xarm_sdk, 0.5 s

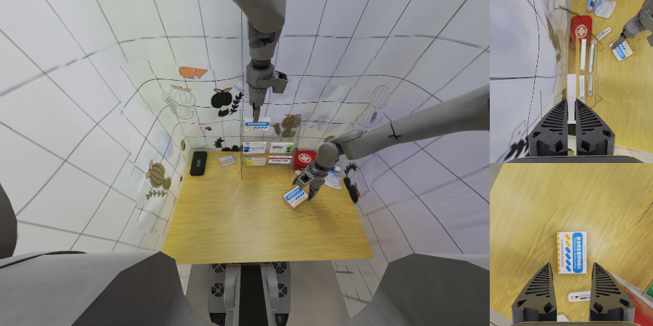R 381 -281 55, -1 1 -100, 84 54 0, 101. L 600 -19 360, 22 1 -97, -97 -4 -22, 17. Base. Head 0 53. Camera 53 25 745, 60 1 -80, 1 -100 0
right.set_servo_cartesian([381.0, -281.3, 55.3, -180.0, -0.6, 122.6])
right.set_gripper_position(718)
left.set_servo_cartesian([600.2, -19.1, 359.9, -167.0, 0.0, -87.8])
left.set_gripper_position(123)
base.move(0.0, 0.0, 0.0)
head.move(0.0, 53.3)

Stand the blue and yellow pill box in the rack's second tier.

right.set_servo_cartesian([383.5, -283.0, 25.3, -180.1, -0.2, 122.7])
right.set_gripper_position(717)
left.set_servo_cartesian([601.3, -18.3, 346.5, -167.2, 0.1, -87.6])
left.set_gripper_position(97)
